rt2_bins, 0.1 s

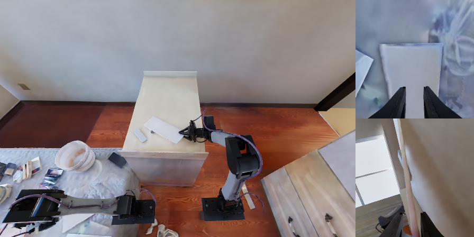R 367 -22 343, 14 95 -28, -19 -25 -95, 17. L -23 688 84, -5 8 -100, 90 44 -1, 17. Camera -78 30 1046, 63 -4 -78, -3 -100 2

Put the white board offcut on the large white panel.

0 129 127 127 118 134 127 182 128 128 128 128 128 128 204
